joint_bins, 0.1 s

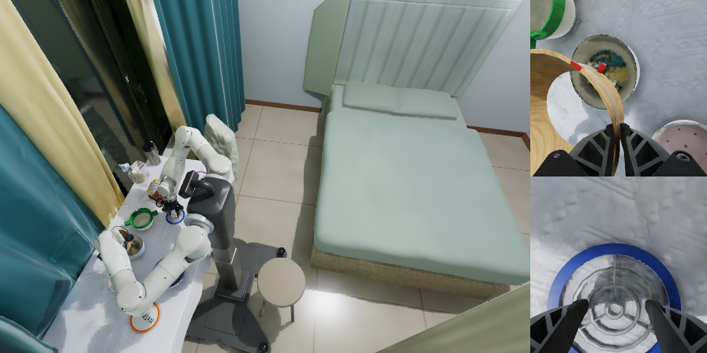R joints 14 -48 -55 -108 63 31 14, 334 -157 7, 2 18 -98, 99 -14 0, 54. L joints 7 -29 -1 -107 5 7 -67, 448 182 166, 24 -19 -95, -74 59 -31, 3. Camera -374 658 1519, 10 -62 -78, -99 -16 0

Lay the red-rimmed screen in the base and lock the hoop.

132 129 128 126 129 131 130 164 128 128 128 128 128 128 128 0
